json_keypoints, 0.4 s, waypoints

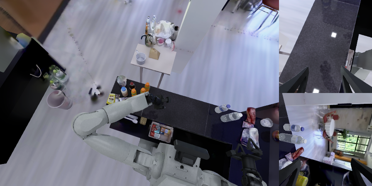R 274 -319 484, 94 0 -35, 35 0 94, 89. L 421 160 257, 19 -60 -77, -95 -30 0, 56. Camera 117 264 1340, 29 9 -95, 30 -95 0
{"right": {"points": [162.0, -318.5, 526.3, 255.1, -318.7, 432.9, 293.6, -319.0, 535.4]}, "left": {"points": [397.9, 232.1, 350.1, 384.4, 148.5, 256.9, 457.3, 171.2, 257.2]}}

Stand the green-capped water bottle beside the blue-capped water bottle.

{"right": {"points": [162.0, -318.5, 526.3, 255.2, -318.7, 433.0, 293.6, -319.0, 535.3]}, "left": {"points": [347.9, 378.3, 366.0, 338.1, 292.8, 274.2, 409.8, 317.5, 274.9]}}
